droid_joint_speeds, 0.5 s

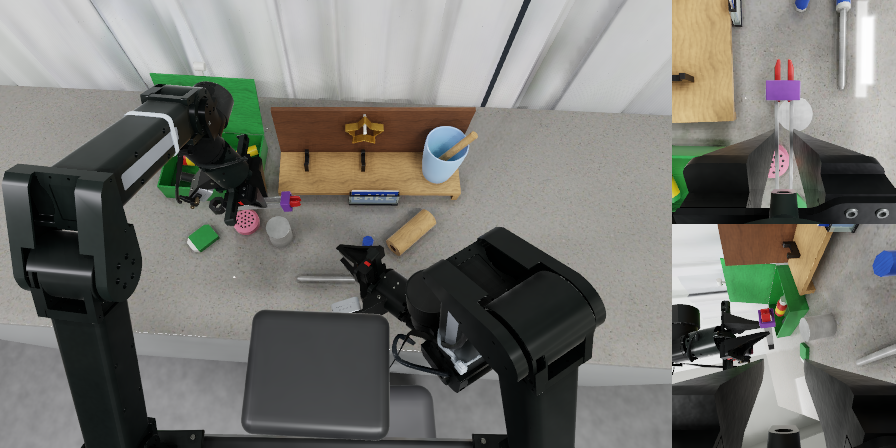R joints 31 121 18 88 -16 -91, 304 -16 144, 64 70 -31, -26 -18 -95, 35. L joints -8 132 100 -60 22 -95, 412 131 130, -10 -37 -92, -99 3 10, 16. Camera 90 -10 814, 37 2 -93, 0 -100 -2

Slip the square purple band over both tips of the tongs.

[0.00, -0.01, 0.00, -0.01, 0.00, 0.00, 0.58, 0.29, 0.45, 0.69, 0.06, -0.22, 0.20, 1.00]
